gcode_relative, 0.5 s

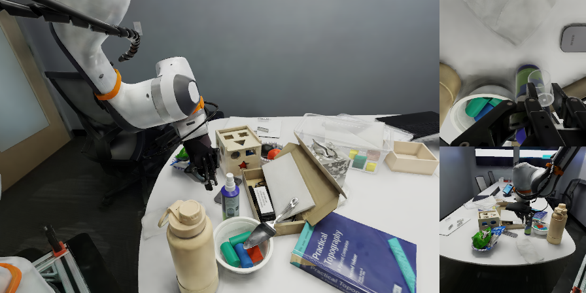R 442 62 130, 4 -27 -96, 98 22 -2, 23. Camera 122 -326 565, 58 62 -53, 71 -70 -5

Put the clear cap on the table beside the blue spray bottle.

G91 G1 X-0.1 Y0.0 Z-50.6 A-0.1 B0.1 C0.1 S0.0
